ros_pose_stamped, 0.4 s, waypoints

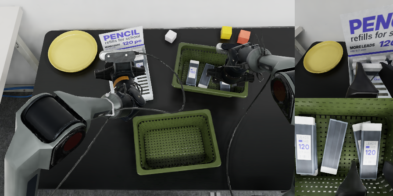R 420 -241 36, 19 -2 -98, -19 -98 -2, 49. L 457 111 142, 88 21 -42, 15 -97 -18, 31. Camera -3 0 847, 42 2 -91, -2 -100 -4
right_pose: {position: {x: 0.4205, y: -0.2411, z: 0.0360}, orientation: {x: 0.991, y: -0.098, z: 0.096, w: 0.002}}
right_gripper: {position: 0.0486}
left_pose: {position: {x: 0.4567, y: 0.1106, z: 0.1425}, orientation: {x: -0.844, y: -0.018, z: -0.523, w: 0.116}}
left_gripper: {position: 0.0310}

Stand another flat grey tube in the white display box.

right_pose: {position: {x: 0.4174, y: -0.2432, z: 0.0236}, orientation: {x: 0.990, y: -0.098, z: 0.097, w: 0.002}}
right_gripper: {position: 0.0483}
left_pose: {position: {x: 0.4590, y: 0.1097, z: 0.1376}, orientation: {x: -0.842, y: -0.024, z: -0.528, w: 0.106}}
left_gripper: {position: 0.0201}
